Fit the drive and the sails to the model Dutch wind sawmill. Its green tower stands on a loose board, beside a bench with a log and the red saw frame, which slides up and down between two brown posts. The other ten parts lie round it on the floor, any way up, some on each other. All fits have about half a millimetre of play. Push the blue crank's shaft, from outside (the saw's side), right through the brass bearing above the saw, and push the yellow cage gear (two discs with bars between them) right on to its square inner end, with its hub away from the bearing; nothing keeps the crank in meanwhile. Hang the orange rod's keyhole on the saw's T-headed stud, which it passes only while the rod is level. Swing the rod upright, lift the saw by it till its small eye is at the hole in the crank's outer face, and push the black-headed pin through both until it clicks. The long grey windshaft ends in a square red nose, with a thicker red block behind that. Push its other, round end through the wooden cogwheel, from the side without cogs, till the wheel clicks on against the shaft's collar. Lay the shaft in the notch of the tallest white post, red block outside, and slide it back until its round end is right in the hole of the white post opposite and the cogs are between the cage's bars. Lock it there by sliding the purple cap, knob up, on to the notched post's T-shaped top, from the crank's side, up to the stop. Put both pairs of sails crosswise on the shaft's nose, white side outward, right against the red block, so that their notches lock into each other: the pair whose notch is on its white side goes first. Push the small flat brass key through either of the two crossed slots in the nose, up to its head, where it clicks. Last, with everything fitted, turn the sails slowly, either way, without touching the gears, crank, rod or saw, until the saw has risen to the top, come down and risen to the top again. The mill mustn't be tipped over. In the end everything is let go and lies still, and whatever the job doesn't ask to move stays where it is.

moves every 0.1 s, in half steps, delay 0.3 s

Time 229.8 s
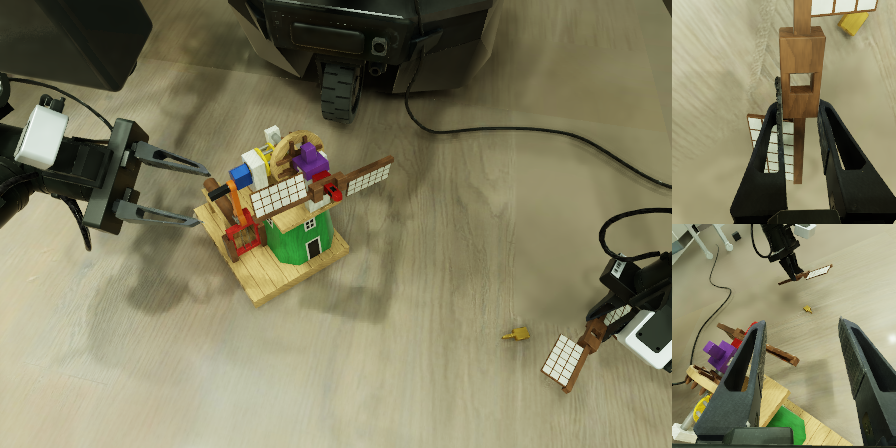C555 R468591321598508481479540411044 L582644314468595501430476567019

L475486508499514513490
L475486506499514513490
L477486508499512511490
L477488508499512511490
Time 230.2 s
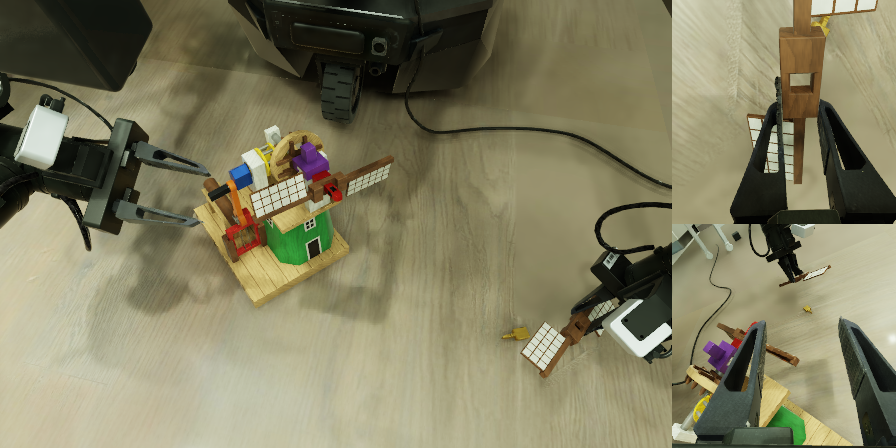C555 R468591321598508481479540411044 L577643315461592503438471573019

L477486508499514513490
L477486506497514513490
L479488505497512511490
L477488506499512511490
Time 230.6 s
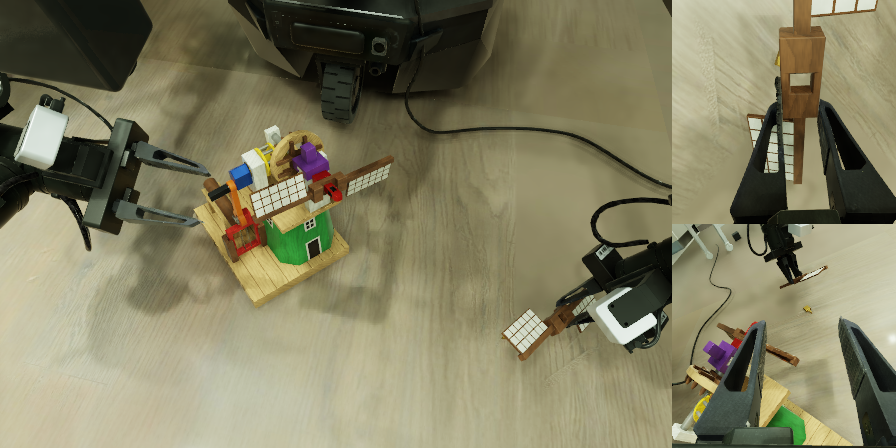C555 R468591321598508481479540411044 L571640317452588507450466580019

L475488506499514513490
L474486504499514513490
L476488504499512511490
L476488504497512511490
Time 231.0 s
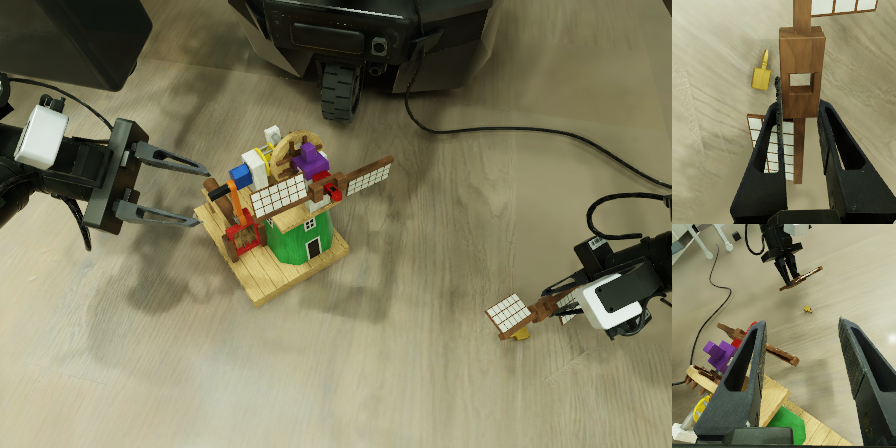C555 R468591321598508481479540411044 L565638319445583511461463585019

L476488504497514513490
L476488504499514513490
L476488504499514511490
L476488504497514513490
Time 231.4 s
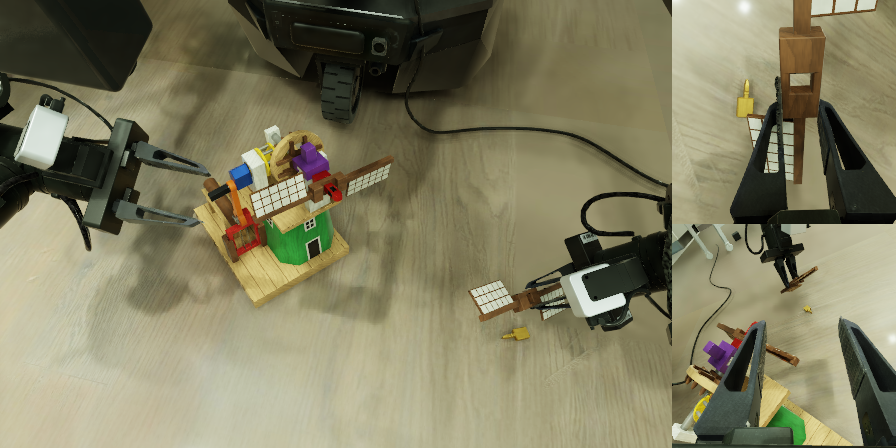C555 R468591321598508481479540411044 L561636320440579515472462588019

L474486504497512513490
L476488504499512511490
L476488504497514513490
L476488502497514513490
